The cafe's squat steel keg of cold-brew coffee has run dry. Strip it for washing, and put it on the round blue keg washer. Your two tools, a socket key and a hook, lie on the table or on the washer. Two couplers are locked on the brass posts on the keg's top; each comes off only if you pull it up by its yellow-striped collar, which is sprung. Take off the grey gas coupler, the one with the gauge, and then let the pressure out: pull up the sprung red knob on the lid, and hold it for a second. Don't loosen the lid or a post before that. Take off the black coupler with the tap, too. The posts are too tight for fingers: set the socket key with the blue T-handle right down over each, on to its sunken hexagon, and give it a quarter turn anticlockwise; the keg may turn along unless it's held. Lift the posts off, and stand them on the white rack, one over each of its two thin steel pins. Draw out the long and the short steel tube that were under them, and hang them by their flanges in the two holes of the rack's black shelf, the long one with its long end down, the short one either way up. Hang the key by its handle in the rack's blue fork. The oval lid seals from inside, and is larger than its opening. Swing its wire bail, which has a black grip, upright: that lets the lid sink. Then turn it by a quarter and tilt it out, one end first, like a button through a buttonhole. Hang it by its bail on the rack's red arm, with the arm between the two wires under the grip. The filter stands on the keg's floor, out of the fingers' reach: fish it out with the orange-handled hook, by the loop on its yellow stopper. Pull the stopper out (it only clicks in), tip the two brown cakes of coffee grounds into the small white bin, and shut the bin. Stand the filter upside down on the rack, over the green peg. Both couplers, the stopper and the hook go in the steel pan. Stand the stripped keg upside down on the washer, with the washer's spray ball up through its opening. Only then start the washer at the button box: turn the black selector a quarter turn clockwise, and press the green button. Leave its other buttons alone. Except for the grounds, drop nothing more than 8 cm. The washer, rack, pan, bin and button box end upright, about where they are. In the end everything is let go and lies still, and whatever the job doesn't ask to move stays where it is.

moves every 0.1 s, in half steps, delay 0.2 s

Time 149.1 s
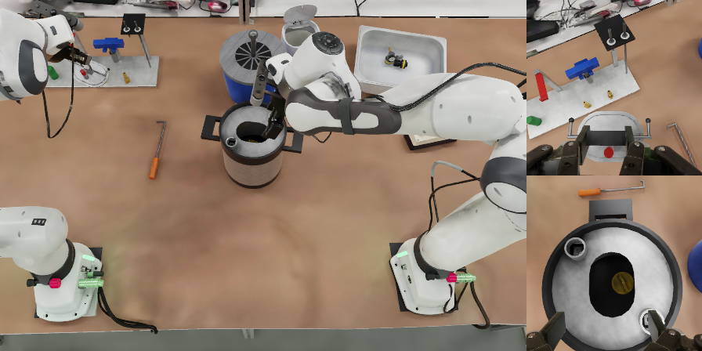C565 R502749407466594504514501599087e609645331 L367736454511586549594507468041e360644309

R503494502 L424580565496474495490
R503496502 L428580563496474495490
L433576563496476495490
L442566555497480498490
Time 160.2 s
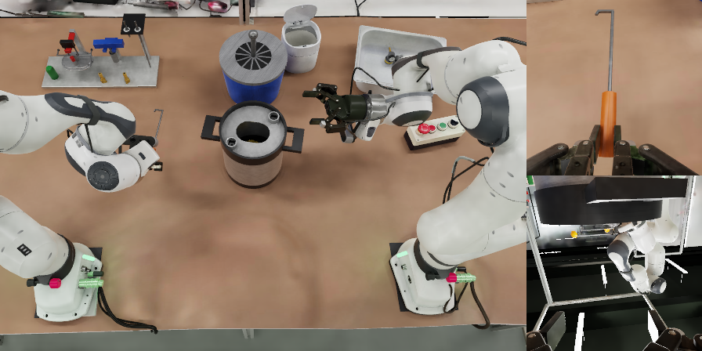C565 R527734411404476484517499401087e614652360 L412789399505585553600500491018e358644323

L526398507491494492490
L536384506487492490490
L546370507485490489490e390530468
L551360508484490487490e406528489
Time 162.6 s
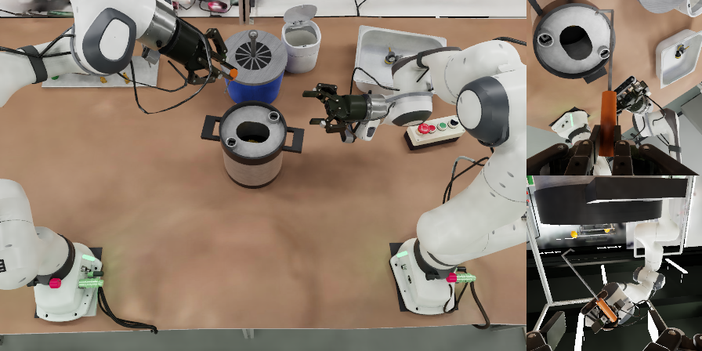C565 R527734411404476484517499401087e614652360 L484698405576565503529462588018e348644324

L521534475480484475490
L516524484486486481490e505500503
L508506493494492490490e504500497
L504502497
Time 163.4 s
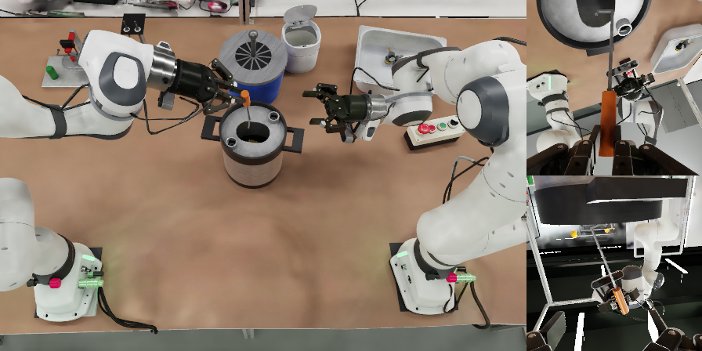C565 R527734411404476484517499401087e614652360 L489707399587550506509472596018e348644325

L499522497503500499490
L500544496507502499490
L501560494510500499490
L503554495511500497490
L502554501509500496490
L501558507505500498490
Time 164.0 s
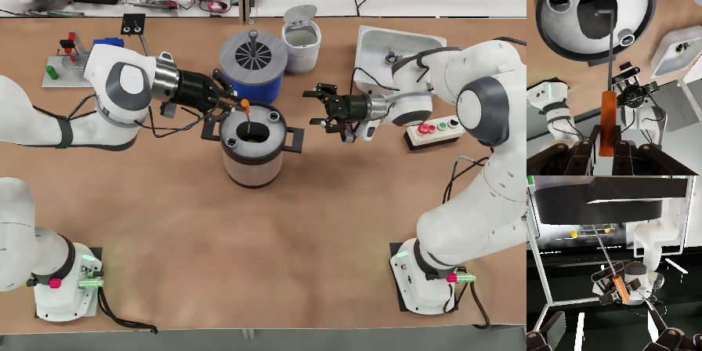C565 R527734411404476484517499401087e614652360 L489717398587549508510467594018e350644326

L504560518
L508558523
L508552527
L508546523
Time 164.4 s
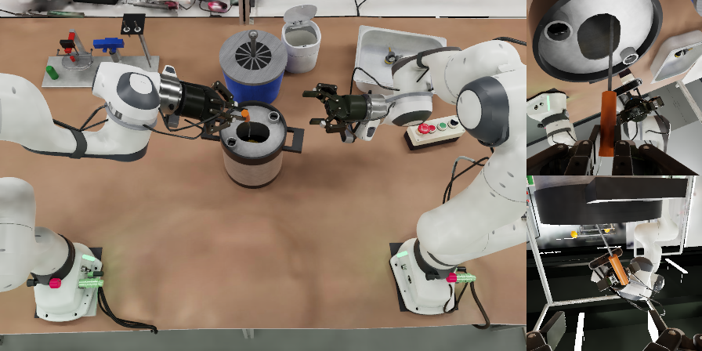C565 R527734411404476484517499401087e614652360 L489729401587549509510465593018e357644329

L505538519
L505538516
L505536516
L505534516
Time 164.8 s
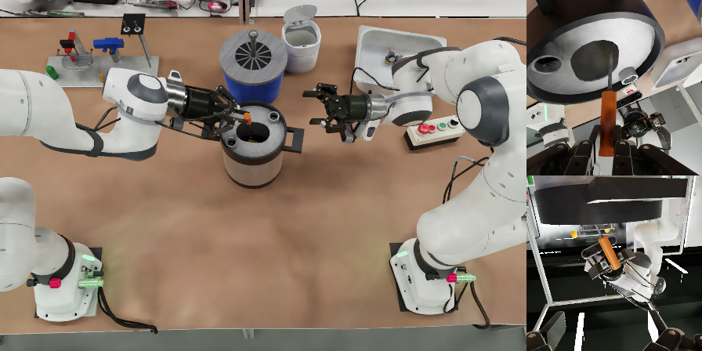C565 R527734411404476484517499401087e614652360 L490739405587549509510465593018e365644331

L505516519488500500490
L504498521476500502490
L505488524472502505490
L503492523472500505490
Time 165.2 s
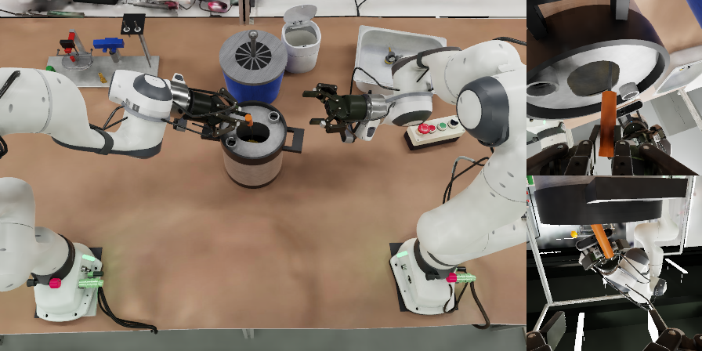C565 R527734411404476484517499401087e614652360 L491743408587550505510473596018e371645333

L505496519472500505490
L505494519473502503490
L504488514480502503490
L501484510490502501490
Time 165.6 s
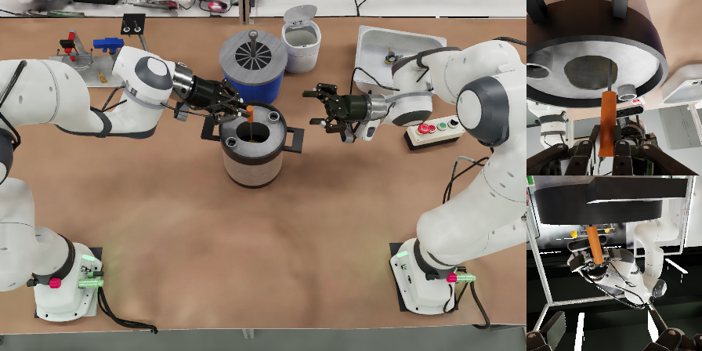C565 R527734411404476484517499401087e614652360 L492741412585552494510494599018e374646335

L503476499
L500472496
L498470495
L500470496
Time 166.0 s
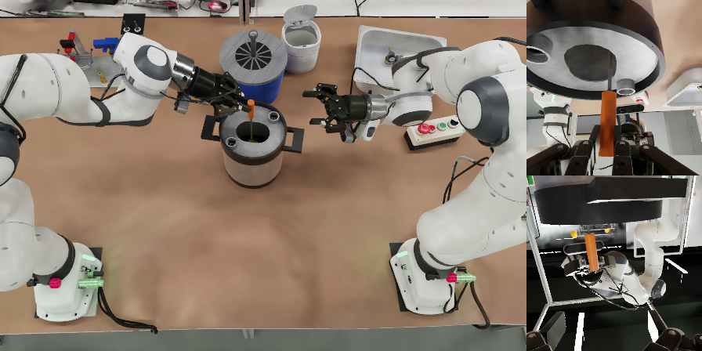C565 R527734411404476484517499401087e614652360 L492737414585553491511498599018e374646336

L501470494
L501468494
L504466493497498501490
L504464493495498502490
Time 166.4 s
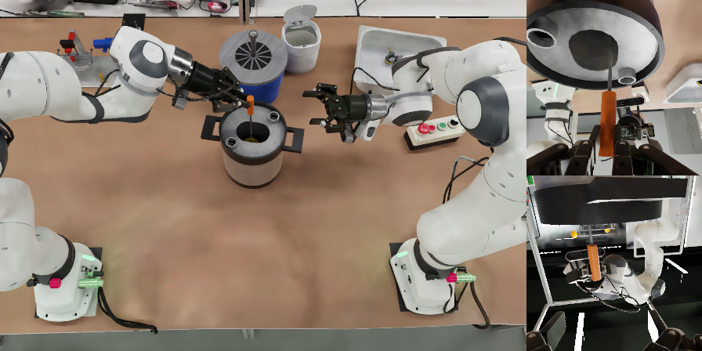C565 R527734411404476484517499401087e614652360 L492731413585553491511498599018e371645335

L504466493
L504466493496500500490
L501456494
L503446495
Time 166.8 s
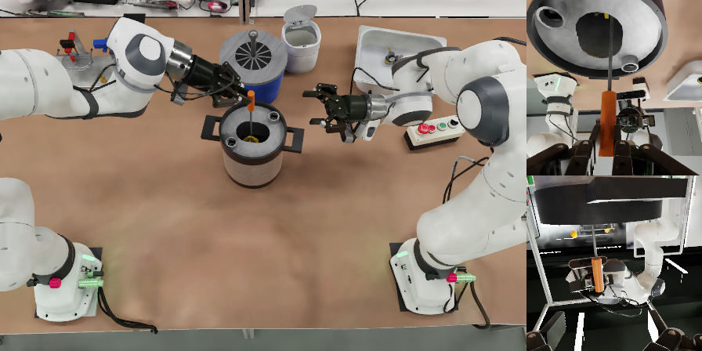C565 R527734411404476484517499401087e614652360 L492724412584553491510501599018e367645334

L501434498
L501434498
L499434497
L500434496
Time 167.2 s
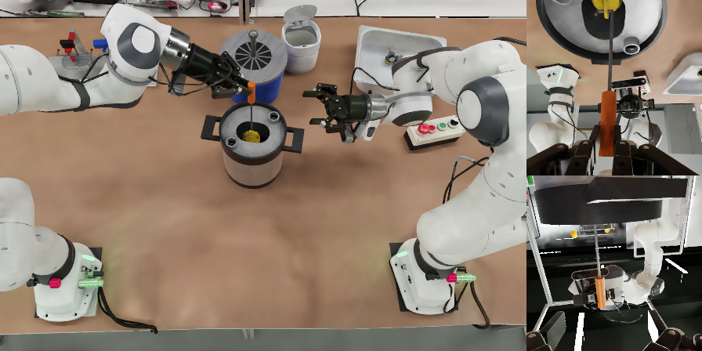C565 R527734411404476484517499401087e614652360 L492712412584553490510502599018e363644332

L499434497
L500434500
L500434500
L501434498e498498487
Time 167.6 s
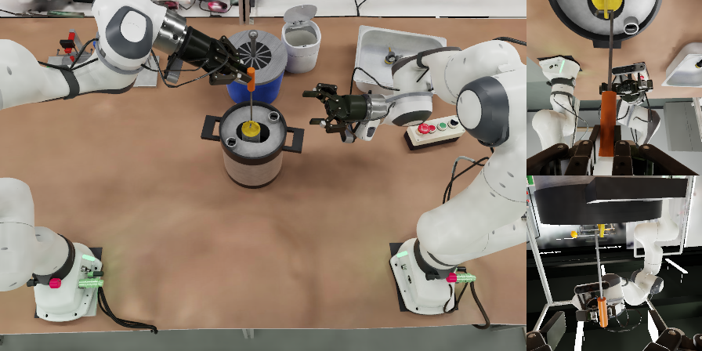C565 R527734411404476484517499401087e614652360 L492699412584553490510502599018e359644331

L501434498e500498488
L502434497
L508438498
L512440495
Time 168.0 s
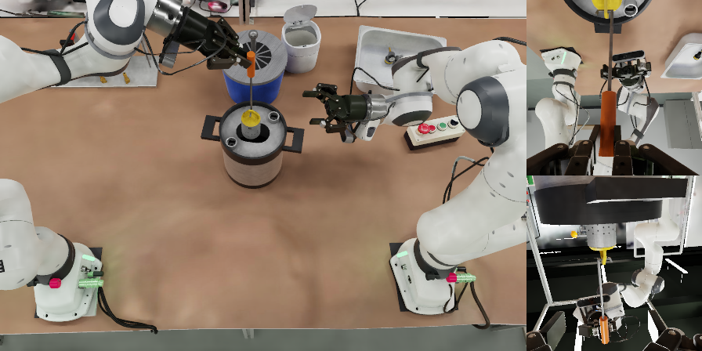C565 R527734411404476484517499401087e614652360 L492685412584553490510502599018e358643329

L518450496
L522456498
L527460497
L528458495
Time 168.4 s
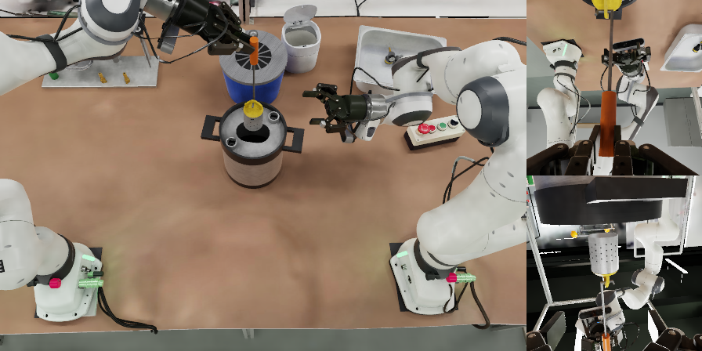C565 R527734411404476484517499401087e614652360 L495675411584553490510502599018e359644330

L528458495
L527460497
L527462497
L525464496
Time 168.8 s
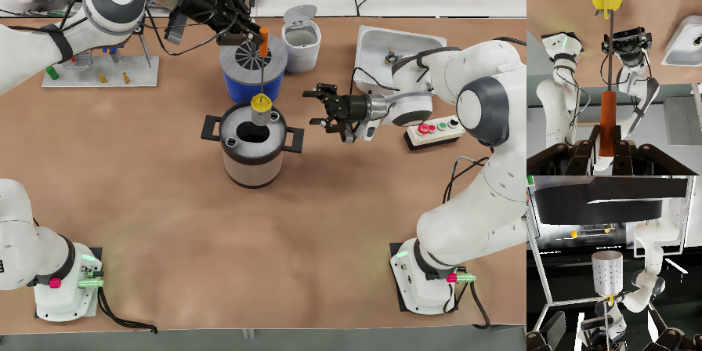C565 R527734411404476484517499401087e614652360 L500667410584553490510502599018e363644331

L515478497
L505490498
hold
hold
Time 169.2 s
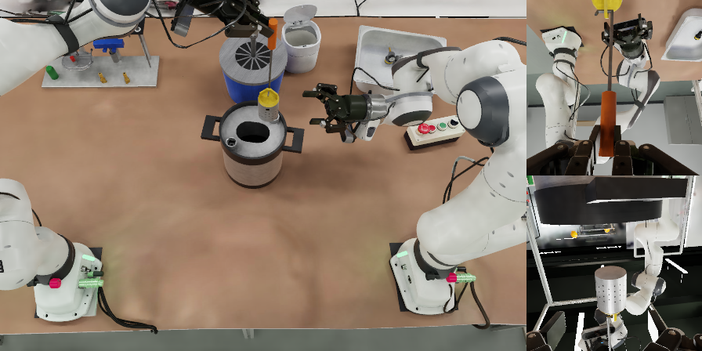C565 R527734411404476484517499401087e614652360 L504663410584553490510502599018e366644332

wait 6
R475494495
R452488492
R431482489501500498492
R431482491501500498492
R446484495500502500492
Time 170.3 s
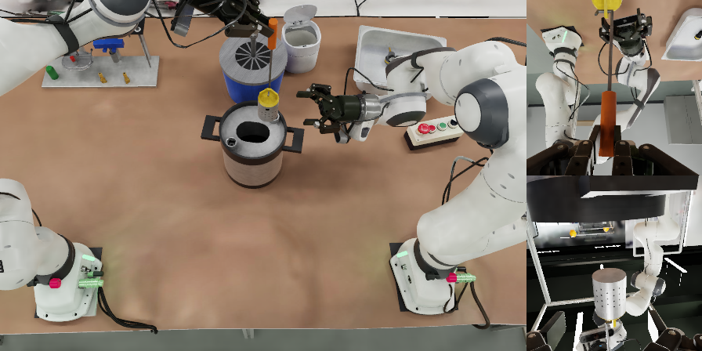C565 R518732409405476483518500402085e612652359 L504662410584553490510502599018e366644332

R452488496
R455488495
R453486494
R459490495
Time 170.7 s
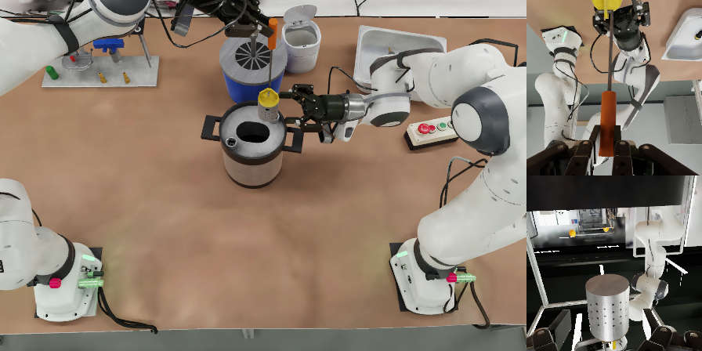C565 R508729408405475483517500402077e609651357 L504662410584553490510502599018e366644332

R468492496
R484496500
R495498502
R501498503498500499460
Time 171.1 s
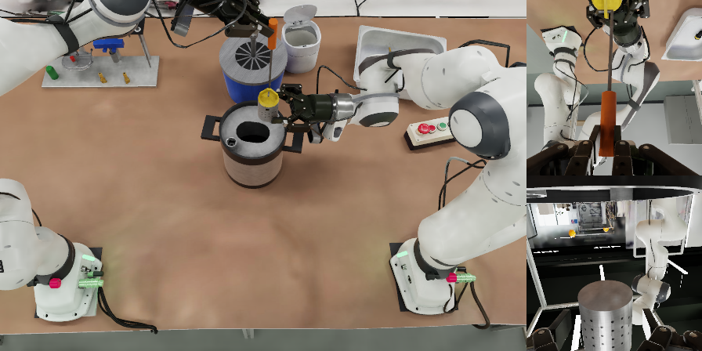C565 R501727406405475483517500402077e607651356 L504662410584553490510502599018e366644332

R499498502498500499460
R499498502500500500460
R500500500501500498460
R500500500501500498460
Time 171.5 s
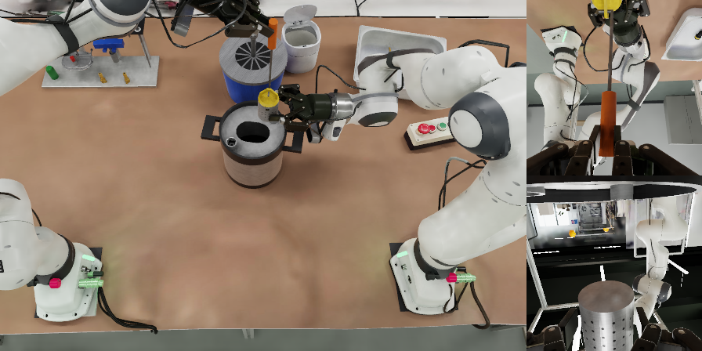C565 R501727407405475483517500401055e607651356 L504662410584553490510502599018e366644332

R500500500500500500460
R501500498500500500460
hold
hold
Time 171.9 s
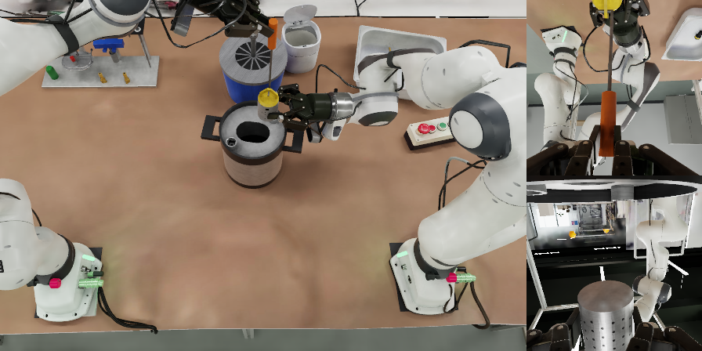C565 R501727407404476483517500401054e607651355 L504662410584553490510502599018e366644332

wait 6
L500494500
L500486500
L500480500
L500478500
L500486500
L501486503
L501476503
